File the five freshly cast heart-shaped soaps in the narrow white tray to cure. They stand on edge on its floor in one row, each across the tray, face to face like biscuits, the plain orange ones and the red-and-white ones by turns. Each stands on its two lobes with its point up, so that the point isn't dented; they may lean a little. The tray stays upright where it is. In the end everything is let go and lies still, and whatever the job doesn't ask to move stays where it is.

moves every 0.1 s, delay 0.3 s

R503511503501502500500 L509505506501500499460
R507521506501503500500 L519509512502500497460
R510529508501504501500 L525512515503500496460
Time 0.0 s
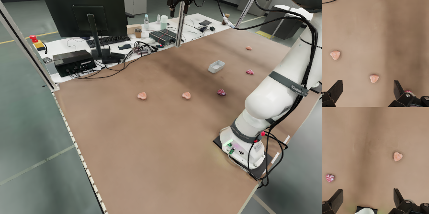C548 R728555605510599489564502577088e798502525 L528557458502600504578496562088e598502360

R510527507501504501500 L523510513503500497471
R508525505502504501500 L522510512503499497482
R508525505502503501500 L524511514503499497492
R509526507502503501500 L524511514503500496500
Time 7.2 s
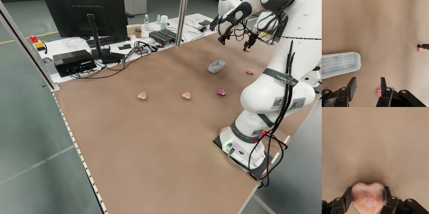C548 R747666621500600500588500547059e785516548 L634607520546580538562440551046e608511385

R500487500 L511505506501500499500
R492479490498506502490 L512506506
R486477481495512504490 L514506507502500499500
R484481480495511505490 L512505506
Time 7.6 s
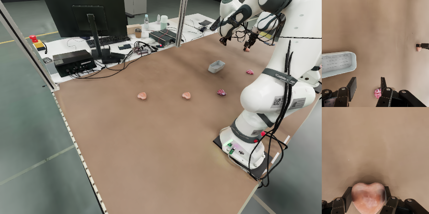C548 R747665621500600500588501547059e786516547 L638609522547579539561439551046e609513387

R483486480495510504490 L511505506
R481491477495512504490 L511505506501501499500
R480491475495511504490 L512505507
R480491476495511504490 L512506506
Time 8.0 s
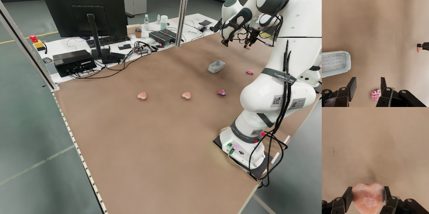C548 R742657615494600495594508534059e789511542 L643612524548578540560438550046e610515390

R481491475494512504490 L512506506501500499500
R480493477494511504490 L512505506
R480493476494511504490 L512506507
R480493475493512504490 L513505507501500499500
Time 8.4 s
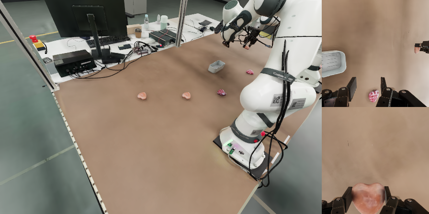C548 R733653605487598489597515516059e789509539 L648614526549577540560437549046e610517392

R480493476494510503490 L512505506
R479493476494510503490 L511506506501500499500
R479494475492512503490 L512506507
R480495476493510503490 L512505507501500499500
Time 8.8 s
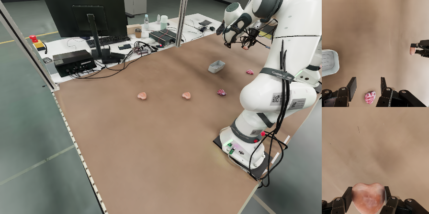C548 R724651595479596483598522498059e790508536 L653616529550576541559435548046e611519395

R480494476493510502490 L512506506
R479494475492512502490 L512506506501500499500
R480494476493510502490 L511505506
R480495477493509502490 L510505506501500499500
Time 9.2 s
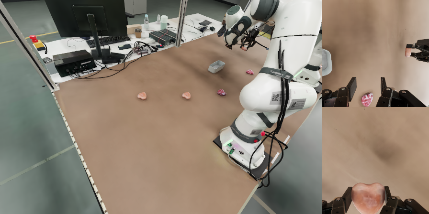C548 R716649585472593477595524481059e789507533 L658619531551575542558434548046e612522398

R479495475492510502490 L509504505
R480495477492509502490 L508503504501500499500
R480496477492509501490 L507504504
R479495475491510501490 L506503504501500499500
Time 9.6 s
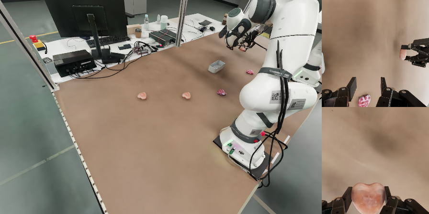C548 R707647576465589471590524464059e788506531 L662621533551574543557433547046e613525400

R479496477493508501490 L506502504
R479496477493508501490 L506503504501500499500
R478496477492509501490 L507503504
R479497477492508501490 L506503503501500499500
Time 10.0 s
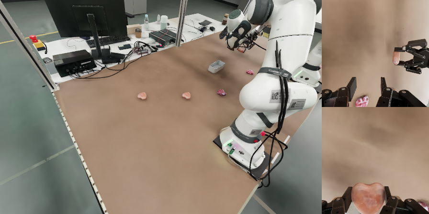C548 R698645565459585466584520449059e787506530 L664623534552574543556432547046e614526402

R480497479492508501490 L507503504
R481497481491509501490 L506504504501501499500
R485498485493506501490 L505503504
R488499488494505500490 L505503504
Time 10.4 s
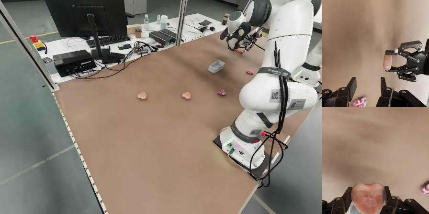C548 R690643556454580462577514438059e785507529 L667624535553573544556431547046e615528403

R490498490494506500490 L506502503501500499500
R490497489494505500490 L506503503
R494499493496503500490 L503503502
R495499495497502500490 L502501502
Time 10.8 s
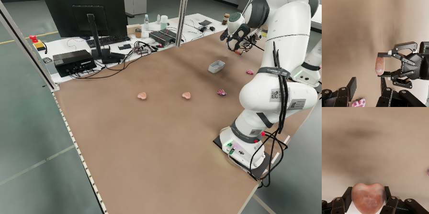C548 R684642550449575458570508429059e784508529 L669625537554572544555430546046e615530405

R495499496497502500490 L503501502
R494499494497502500490 L503502502
R494499494497502500490 L503502502
R495499494497502500490 L502502502
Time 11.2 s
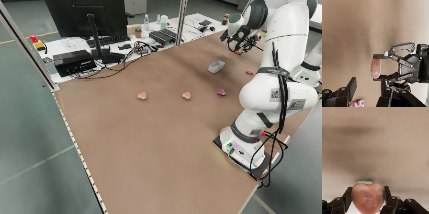C548 R681641547447573457567504426059e783508529 L670626537554571544555430546046e615531406

R495498495498502500490 L503502502501500500500
R496499496 L502502502
R498500498
hold
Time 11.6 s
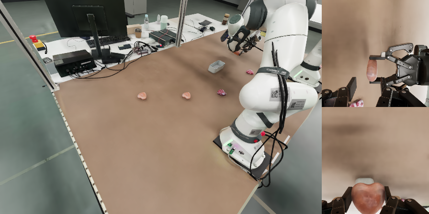C548 R679641545446571455564501424059e782508529 L671627538554571545554430546046e615532406

hold
hold
hold
L505506503
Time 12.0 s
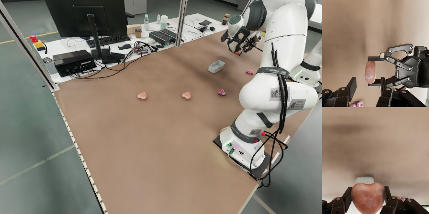C548 R678641544445571455564501423059e782508528 L671628538554571545554429545046e616533407

L511512507
L512515509501501500500
L509512509
L504506505501500500494
L504504503500500500494
L503503502500500501460
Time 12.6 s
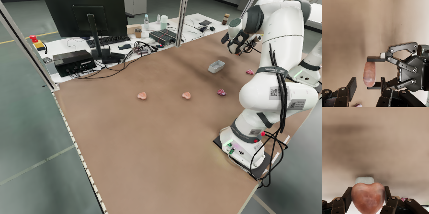C548 R679641544445571455564501423059e782508528 L675632541555570545554429544046e617537409

L501501502500500501460
L500500501500500500462
L499500500500500500473
R500500499499500500529 L500500500500500500476
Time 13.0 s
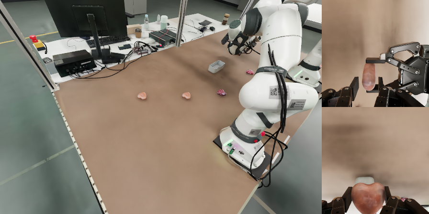C548 R678641544445571455564501423059e782508528 L677634542555570545555429544032e618539411

R501500500499500500529 L500500500500500500476
R502498501499500500529 L500499500500500500476
R503496503500500500521
R509488507500500500513
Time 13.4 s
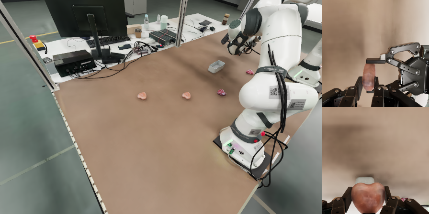C548 R678641544445571455564500423063e782508528 L676634542555570545555429544023e618539411

R514481510
R520482505506495500500 L491495493498500503490
R522487497512489500500 L482491487495500505490
R521496486515487499500 L476490482494499507490
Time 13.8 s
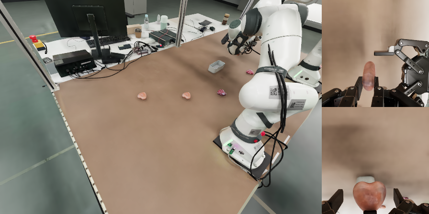C548 R680638546445571455564500423088e784507527 L676634542555570545555429544023e618539410

R519499482515487500500 L477493483494500507490
R518504481515487499500 L478500483494499507490
R517504481514486499500 L477500484494499506490
R516504480513486499500 L475498483495500506490
